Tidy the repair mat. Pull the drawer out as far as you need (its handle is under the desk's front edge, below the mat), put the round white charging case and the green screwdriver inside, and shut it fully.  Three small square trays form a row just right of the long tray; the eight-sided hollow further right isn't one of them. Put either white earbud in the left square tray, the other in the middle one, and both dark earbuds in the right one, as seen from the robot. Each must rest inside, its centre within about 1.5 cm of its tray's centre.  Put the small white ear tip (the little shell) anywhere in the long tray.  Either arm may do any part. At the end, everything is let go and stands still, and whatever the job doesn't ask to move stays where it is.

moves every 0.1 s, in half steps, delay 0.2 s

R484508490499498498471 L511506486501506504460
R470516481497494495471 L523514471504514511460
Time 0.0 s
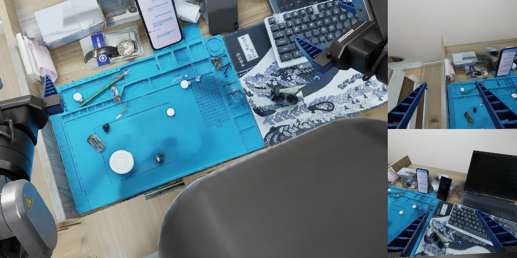C579 R556661331450559564578498563101e602646229 L422662301478558578597502526101e454657195

R432530457494486492483e507496496 L548532437505528522463e496474361
R407544441491484488500e506498499 L564546410506538528483e497446314
R390552427489478485500 L577562393502544533494
R386552424489476485500 L579560391504544534500
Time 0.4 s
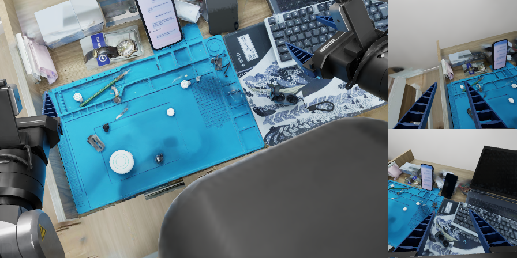C579 R545667324451565558574496567073e601647229 L430666291485550585598517507052e455650174

R384548427489478487500e474520533 L576558395505542532500
R381546429489478487500e474520547 L571558402503540530500
R382548427489476485500 L561556416504538528500
R384548427489476487500 L554554427504536526500
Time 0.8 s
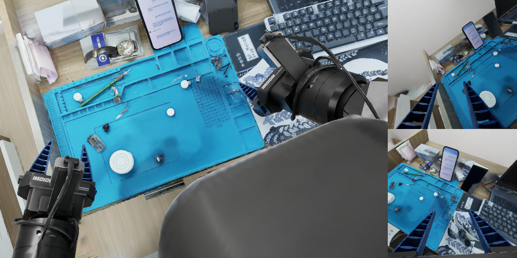C579 R526677311451574547564494576073e596650233 L444674274498543590590540483052e453633148

R382548427489476487500e437522557 L549552440506534526500
R386550428489478485500e437516567 L545552447508532527500
R387550430490476483500 L542552454510534529500
R385548430489478485500 L538554460512536529500
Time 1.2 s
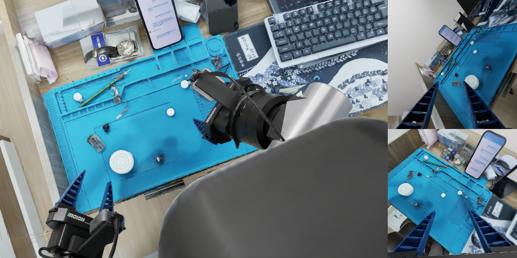C579 R503687297454582533552495586073e585654244 L454684260513539591573559464052e441619142

R390548435492476484500 L535558465515536532500
R395546447498472481500 L534560467516538535500
R397542441493478486500e387480545 L533562473517538533500
R406538445493482488500e393476528 L530564478516538535500e470538550
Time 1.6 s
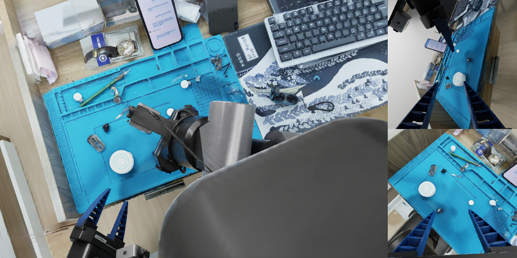C579 R481698282459589519538498593073e571652266 L462695252528535590546577456052e434620147

R436526466496488491500 L526566486518538535500e472542557
R458516478499492494500 L526568488521540534500
R481508492e476482525 L522572493522540536500
R493502496e489478537 L522576495524540538500
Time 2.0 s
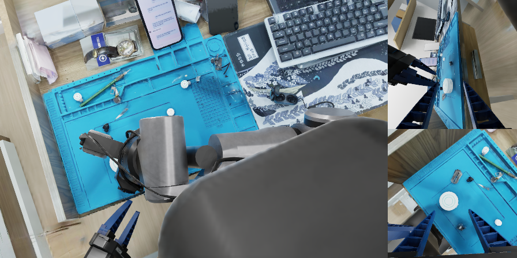C579 R464706272465593510527500596073e552648272 L469710247546532583507592461052e430629158

R501500506 L516574500524540537500e494552579
L516570504523538534500
Re497482528 L509550506515526524500
Re498476536 L507532504509516514500
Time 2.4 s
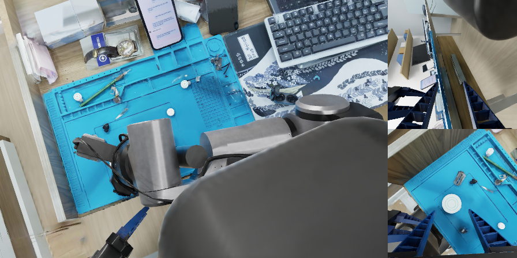C579 R463706271465593510526500596073e550646275 L472724245558533574476594477052e430638169

R502500509 L504516501504508507500
R501500504 L503504503
hold
hold
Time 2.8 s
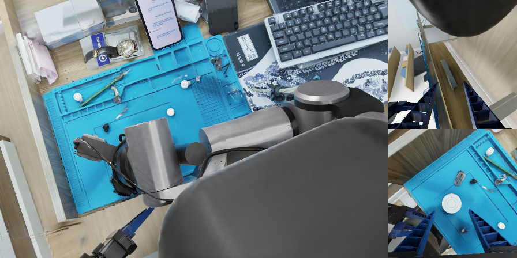C579 R463706271466593510526500596073e549643279 L474730246562534570465593486052e431643177

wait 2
R493514503 L505506512
R487530503 L511510523
R485542505 L519514540
R483548502e482486508 L524518547e507518547
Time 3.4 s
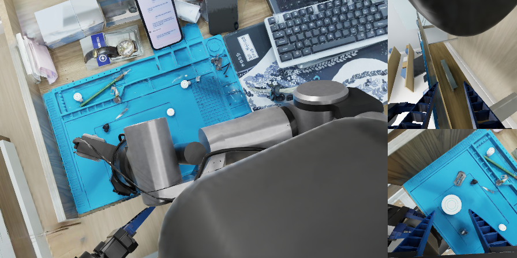C579 R462708272465593510526500596073e548643279 L474730247563534570465593486052e431643178

R489540502e482482516 L520512538e502514544
R494524509 L513510522
R497510505500500500460 L504506507500502500460
R498504500500500500460 L501502504500500500460
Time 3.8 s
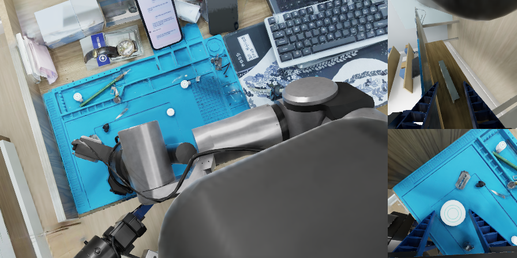C579 R459716272465593510527500596073e545641280 L478733255563534570465593486052e432646185

R498500500500500500460 L500500500500500500464
R500500500500500500460e496490509 L500500500500500500475e494498509
R500486500500500500460e495484519 L508500483500500500475e494496501
R501472502500500500460 L515500464498500500475
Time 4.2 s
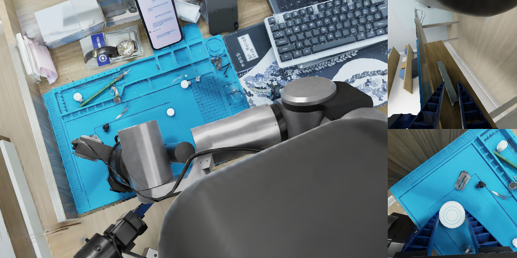C579 R459717272465593509527500596051e545641280 L479733256563534570465593487027e432647185

R498466501 L525500438
R498468501 L531500421
R498480501e493478521 L535500414
R498492501e491478520 L534500416e511496470
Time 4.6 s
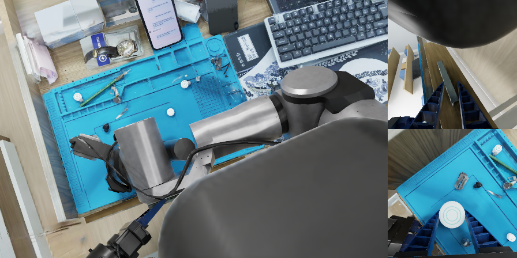C579 R459712272466593509527500596051e544638283 L481733248562534570464592486027e432646183

R499498506 L526500434e506498483
L519500453
L510500476
Re496492507 L507500487
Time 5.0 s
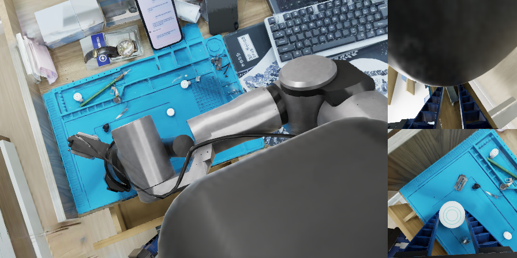C579 R459710272465593509527501596051e543635286 L486733235562534570465592486027e434645177

Re496492507 L504500493
L503500495
L503500495
L503500495
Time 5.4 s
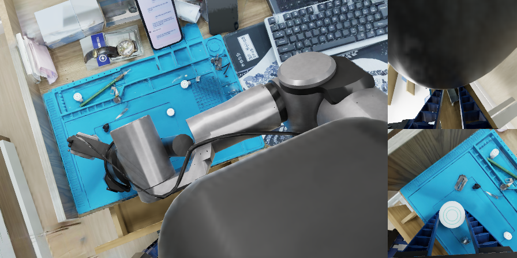C579 R459710272465593509527501596051e543634287 L487733234563534570465593486027e434645176

L503500495
L503500495
L503500495
L503500495
L503500497
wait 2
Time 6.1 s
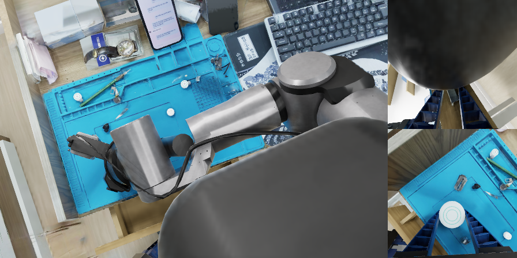C579 R459710272465593509527501596051e544635287 L487733233563534570465593486027e434645176

hold
R517498496498502500490 L500500500500500500521
R535496492496506499490 L500500500500500500521
R574490483492514498490 L486494490500500500517
R603486473488520497490 L464488487
R620486469484522496490 L449478480493494496500
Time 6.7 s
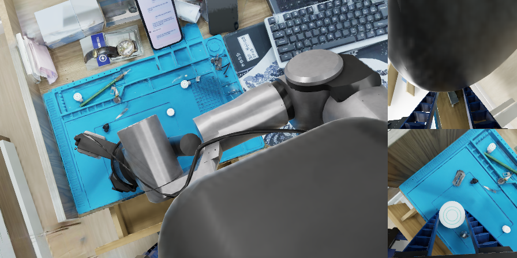C579 R466709271466594509533503594051e550635288 L487733232563534569465593486046e433643175

R623484467484522496490 L447468479485492492500
R624482470484522496490e621526473 L457458492475484486474
R622482469484522498490e627526458 L466452504464478479474
R605490471484522498490 L474444512455474471485
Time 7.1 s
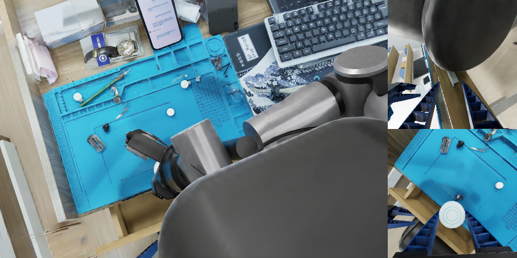C579 R488706267470595505546510588051e567638290 L479728228562537569470593477041e427637172

R588494478489518495490 L474440516450470470500
R561512484493518494490e559518448 L477438519450470470500
R547528484497518493490e545530432 L477438519450470470500
R527556482498522489490 L477446521457474473500
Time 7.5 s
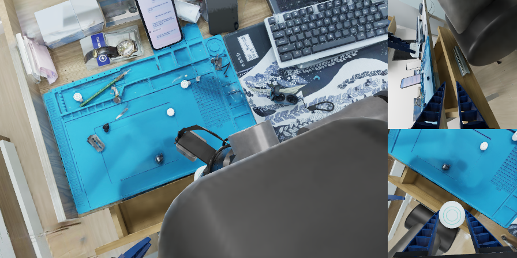C579 R508704263472596502558516580051e586640283 L474717229557549566497582442021e415621169

R511576488503522486490 L478452524460476476500
R497598493505518487490e475546422 L479458526461478481500
R493614496505514489490e472546411 L479458530463478481500
R499600494500512492490 L479460538467480484500
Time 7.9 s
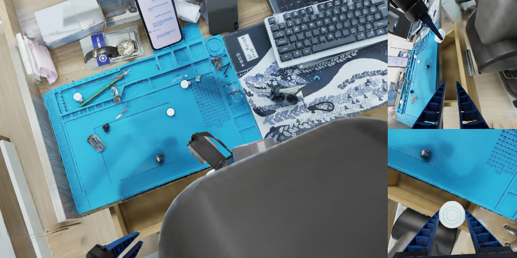C579 R512719262481598509571508570051e588647270 L470706232555560558528552419021e406606173

R502578499499504496490 L478466540470482489500
R500548502 L479470546471482491500
R502530500e497508470 L478474550473484494500
R499512498500500500514e501508469 L476478566474486496500
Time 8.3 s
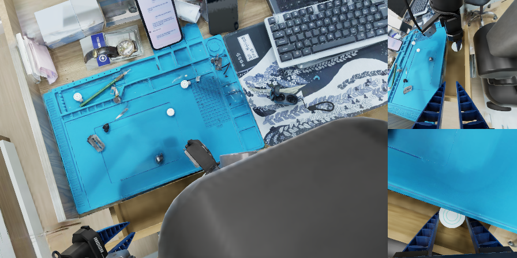C579 R511735262484598510574505567051e584652261 L467701238554567551543529415021e403597178

R501504494498504500512 L473482578475486500500
R500500498500502500509 L471488596478488505500
L473494605480490508500e494516570
R501482494 L470502620482492514500
